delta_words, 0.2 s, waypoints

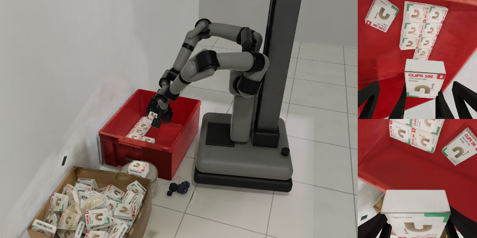R -135 1075 1609, -47 85 -23, 88 44 -17, 58. L -117 1041 1530, -34 86 39, -91 -41 10, 85. Camera 1354, 0 56 83, 100 0 0

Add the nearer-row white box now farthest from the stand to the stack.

R up 4 near 3 ccw 2 tipleft 1 close 13 L left 2 up 4 away 7 cw 2 tipleft 1 open 1
